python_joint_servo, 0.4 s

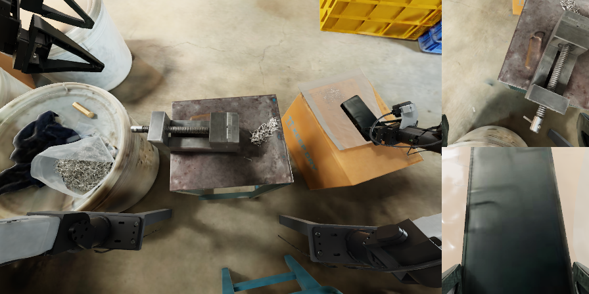R joints -46 142 72 -2 -38 -61, 372 -550 -133, 61 25 -75, 36 -93 -2, 81. L joints 0 89 97 -82 31 60, 310 223 261, 23 -52 -82, -90 -43 2, 98. Camera 88 4 445, 30 4 -95, 5 -100 -2
right.servo_j([-0.811, 2.487, 1.255, -0.029, -0.662, -1.059])
right.gripper.move(0.081)
left.servo_j([-0.002, 1.559, 1.697, -1.436, 0.548, 1.046])
left.gripper.move(0.098)

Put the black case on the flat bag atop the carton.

right.servo_j([-0.812, 2.480, 1.253, -0.021, -0.672, -1.068])
right.gripper.move(0.096)
left.servo_j([-0.001, 1.558, 1.697, -1.440, 0.542, 1.046])
